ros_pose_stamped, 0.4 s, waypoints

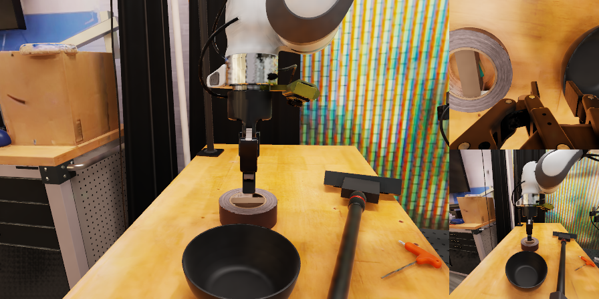R 521 84 128, -1 15 -99, -16 98 15, 35. Camera 431 545 335, 26 -92 -29, -96 -26 -4
pose: {position: {x: 0.5213, y: 0.0844, z: 0.1276}, orientation: {x: -0.082, y: 0.994, z: 0.076, w: 0.003}}
gripper: {position: 0.0350}

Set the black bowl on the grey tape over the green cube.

pose: {position: {x: 0.5116, y: 0.1137, z: 0.1269}, orientation: {x: -0.001, y: 0.995, z: 0.103, w: -0.003}}
gripper: {position: 0.0351}
